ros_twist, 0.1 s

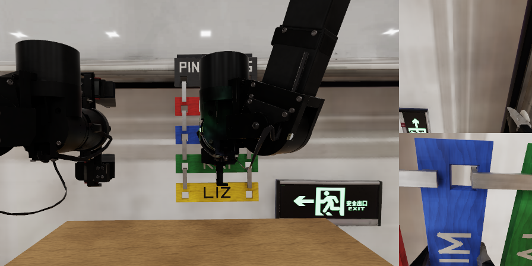R 454 -41 103, 100 -1 -5, -5 -2 -100, 36. L 416 151 112, 100 -1 -2, 2 0 100, 87. Camera -34 -12 114, 100 1 -2, 1 -100 -1

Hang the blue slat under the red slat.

right_twist: {linear: {x: 0.005, y: 0.000, z: 0.010}, angular: {x: 0.04, y: -0.04, z: -0.02}}
right_gripper: {position: 0.047}
left_twist: {linear: {x: 0.000, y: 0.000, z: 0.000}, angular: {x: 0.00, y: 0.00, z: 0.00}}
left_gripper: {position: 0.088}
